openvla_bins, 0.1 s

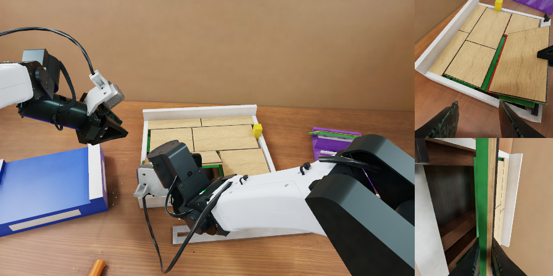R -53 65 634, -14 -22 97, -3 -97 -23, 12. L -200 -23 636, 66 23 72, 47 62 -63, 41. Camera 590, 3 -72 -69

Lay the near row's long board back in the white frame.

128 129 130 128 127 129 0 128 128 128 128 128 128 110
